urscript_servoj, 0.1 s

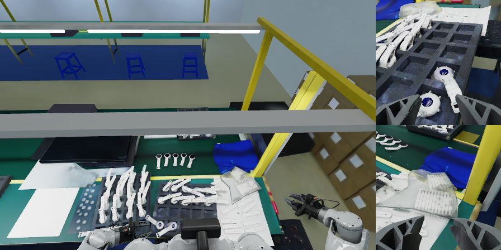R joints -146 -46 170 -101 33 26 78, 257 -511 273, 72 39 -57, 49 -87 3, 32. L joints -3 34 43 -116 -35 -27 -55, 173 248 109, 28 -84 -47, -96 -29 -6, 34. Camera -82 51 1178, 71 -3 -71, -3 -100 1
servoj([-2.5514, -0.7976, 2.9701, -1.7591, 0.5814, 0.4463, 1.3638]) # right
rq_move(152) # right
servoj([-0.0542, 0.5870, 0.7554, -2.0246, -0.6183, -0.4722, -0.9677]) # left
rq_move(146) # left

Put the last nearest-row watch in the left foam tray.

rq_move(153) # right
servoj([-0.0525, 0.5910, 0.7632, -2.0302, -0.6158, -0.4689, -0.9611]) # left
rq_move(145) # left
